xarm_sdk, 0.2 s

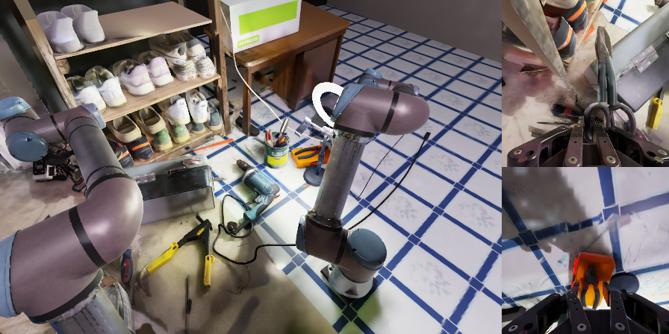R 515 -646 133, 7 45 -89, -99 15 0, 42. L 704 412 256, 0 -9 -100, -84 -54 5, 13. Camera -133 232 961, 58 -37 -72, -54 -84 0
right.set_servo_cartesian([514.6, -646.3, 133.1, 179.9, 27.0, -98.9])
right.set_gripper_position(411)
left.set_servo_cartesian([703.9, 411.7, 255.8, 177.1, -4.6, -56.9])
left.set_gripper_position(122)

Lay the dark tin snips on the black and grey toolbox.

right.set_servo_cartesian([514.6, -646.3, 133.0, 179.9, 27.0, -98.9])
left.set_servo_cartesian([730.1, 314.0, 281.5, 178.2, -1.6, -81.5])
left.set_gripper_position(0)
